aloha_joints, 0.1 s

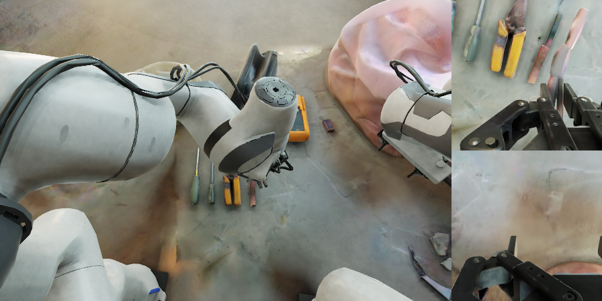R joints -24 -18 7 -152 2 134 27, 385 -375 183, 0 1 -100, 73 69 0, 87. L joints -55 -8 13 -149 4 141 106, 320 -36 147, 2 0 -100, 45 -89 1, 21. Camera 1 -4 853, 47 8 -88, 14 -99 -1
[-0.968, -0.147, 0.221, -2.602, 0.072, 2.460, 1.850, 0.23, -0.414, -0.306, 0.121, -2.656, 0.034, 2.345, 0.471, 0.99]

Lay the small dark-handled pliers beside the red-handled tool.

[-1.004, 0.110, 0.189, -2.536, -0.032, 2.630, 2.009, 0.00, -0.414, -0.306, 0.121, -2.656, 0.034, 2.345, 0.471, 0.99]
